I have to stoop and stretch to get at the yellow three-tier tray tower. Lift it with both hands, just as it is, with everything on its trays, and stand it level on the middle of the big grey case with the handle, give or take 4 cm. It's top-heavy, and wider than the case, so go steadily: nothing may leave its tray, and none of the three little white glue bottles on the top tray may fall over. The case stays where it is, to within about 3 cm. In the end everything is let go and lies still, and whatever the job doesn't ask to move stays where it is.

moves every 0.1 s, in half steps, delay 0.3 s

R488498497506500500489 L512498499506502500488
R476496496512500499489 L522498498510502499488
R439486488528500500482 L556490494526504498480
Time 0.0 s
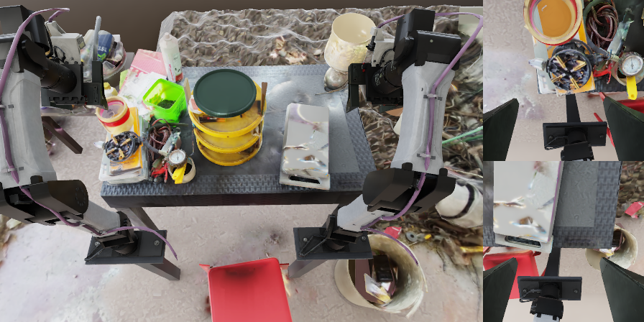C561 R582642367496589546600504501087 L407636368498585552600501502087

R408470477544500501488 L581480488540504497487
R375460465560502502482 L613472480554506494480
R359460462566508503489 L627472479558504492487
R355468466565514505482 L631480485555500490480
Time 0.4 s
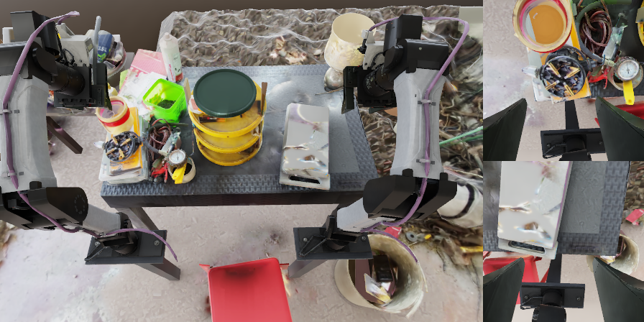C561 R573643368494583555600503506066 L415638369502579561600500496063

R366474478563522508488 L624488495553494490487
R380480501561530506482 L611496516550488492480
R391478516561534506489 L598500531546484495487
R421480542552534504494 L568504547538480497493
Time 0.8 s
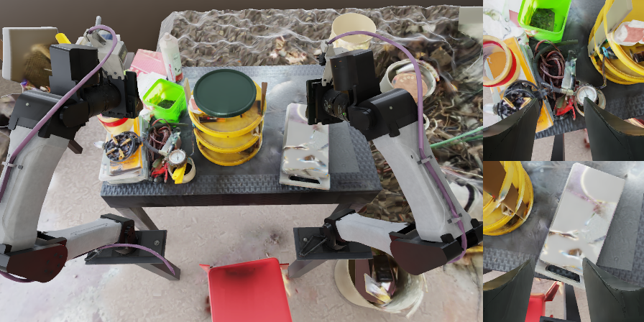C561 R542638361482557580598501520043 L443633367517552584598499481038

R444490558542532499500 L544510559530482500500
R482496555528524494500 L516514553518484503500
R501502542515516491500 L503514540510490505500
R514498523509510491500 L493506521506494506500
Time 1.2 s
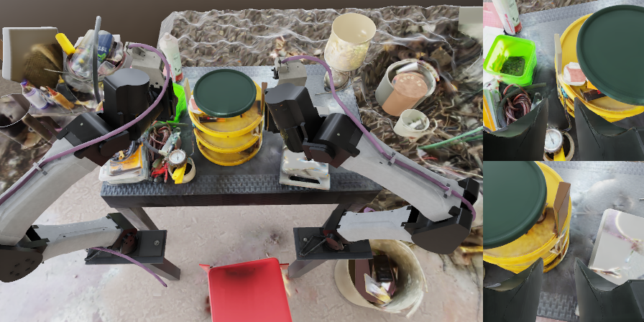C561 R519636367487530594599504513032 L462632374518529594598497482026

R515494513506508496500 L491498509504496506500
R515496507504506496500 L488498505502496506500
R513494507504506498500 L490496505
R513494507502506498500 L490496505
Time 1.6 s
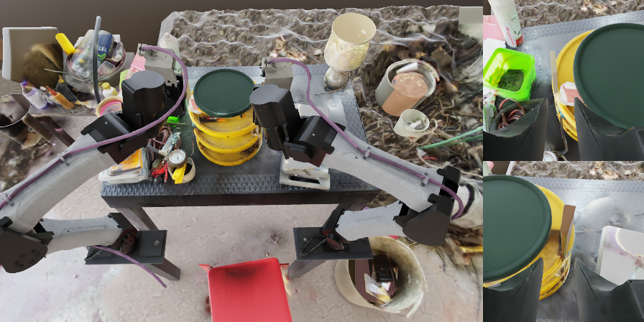C561 R517637371491525596600500509032 L464635378516526595599498484026

R512494505502506498500 L490496505
R508496503 L492496505
R504496502 L494496502
R504496502 L496496502
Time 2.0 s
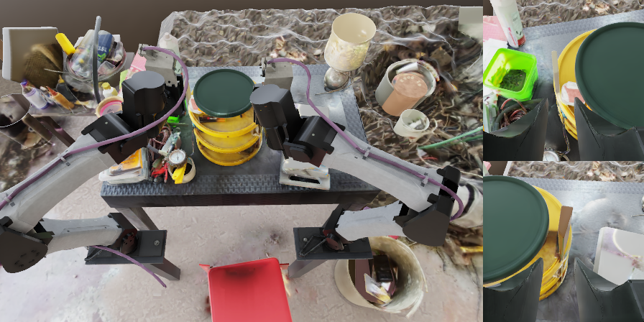C561 R518637372493524597600499508032 L463635379515526596599500484026

L496498502
hold
hold
hold
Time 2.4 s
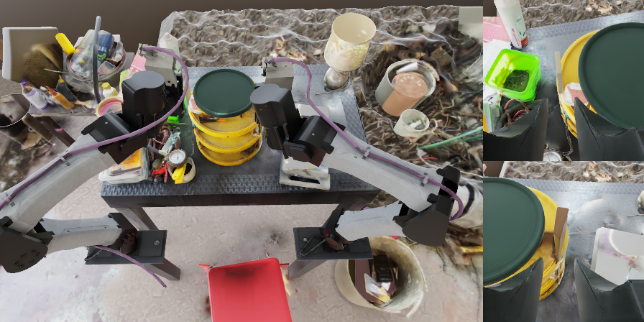C561 R519637372494524597600498506032 L462634379514525596599501486026

hold
hold
hold
R498496500
R498496500
R498496500
R498496500
R498496500
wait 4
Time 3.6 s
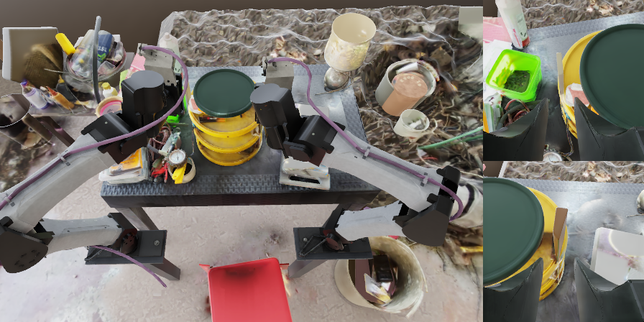C561 R519636372494524597600498506032 L462634379514525596599501486026

hold
R500504506 L500504506
R499510512 L499508512
R500522528 L500522528
R497538540 L503540540
R495558548496494496500 L507556548494504504500
R493576549493492490500 L511562547494506504500
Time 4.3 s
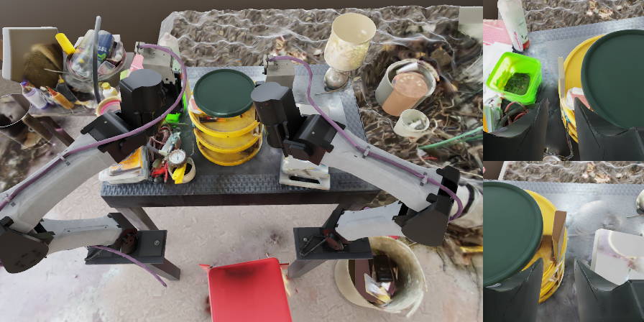C561 R519635375495522597600501505032 L461633381512522597599499488026

R491578547493490490500 L513558545494506504500
R491576545493492490500 L513556543494506504500
R492564533493492490500 L512546533494506504500
R493556521491492493500 L510538521494506504500
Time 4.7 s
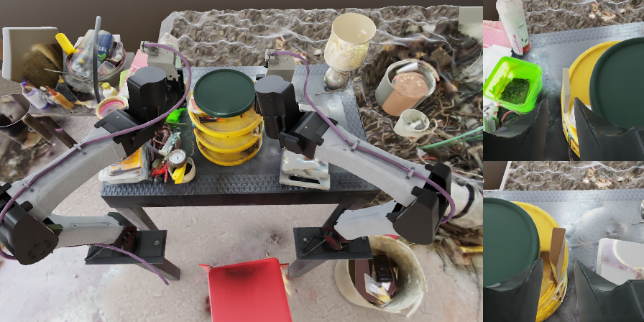C561 R519640384496521598600503504032 L462640390512523597599498488026

R497542508494492494500 L507524510496504504500
R498532502496494496500 L504516504
R496530498496496494489 L504512502498502502489
R494530496496496494489 L506514500498502502489
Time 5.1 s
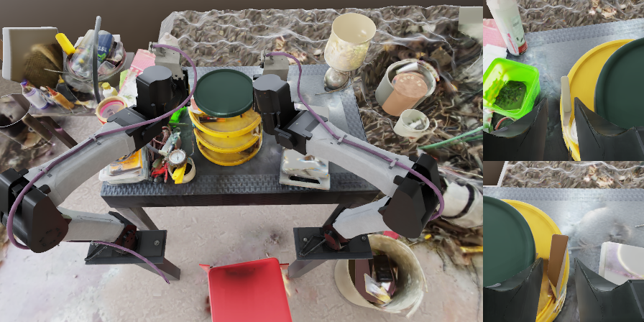C561 R519646389494522597600501506032 L463645395513524596599499487026

R496528496496496494472 L506514500496502502478
R496526496496496496479 L504516500496502504484
R498524494496498496485 L498514500496498504492
R498524494496498496485 L498514500496498504492
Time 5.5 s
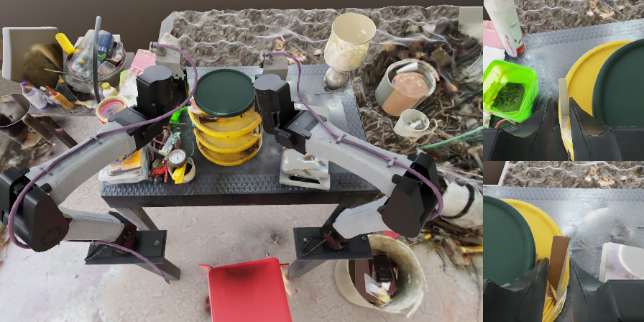C561 R518646389494522597600501506016 L464645395515523596599498485009

R498524494496496496485 L498514500496498504492
R502514496496498496490 L502504500
R504504496496498496490 L504494500
R508484495496496496490 L510474501
R514466495 L516456501
R516454497 L518446501
R516444499 L516434503506502498492
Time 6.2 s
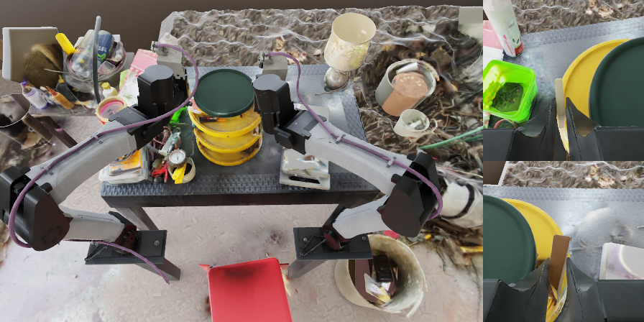C561 R519646389494523597600500506016 L464645395514526596599500486009

R510446499506498504490 L512436503510502495492
R506446502508498503490 L508438503512502495492
R506446500508498503490 L506440502514502493492
R504446502510498503490 L506440502514502493492
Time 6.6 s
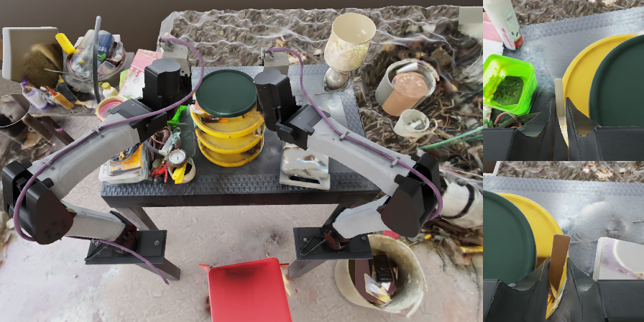C561 R520646389494528596600498506016 L466645395513531594599502486009

R504446502510498505490 L504440502514502493492
R504446502510498505490 L504440504514502493492
R504448502510498505490 L504442502514502493492
R502452500510498505490 L502444502514502495492
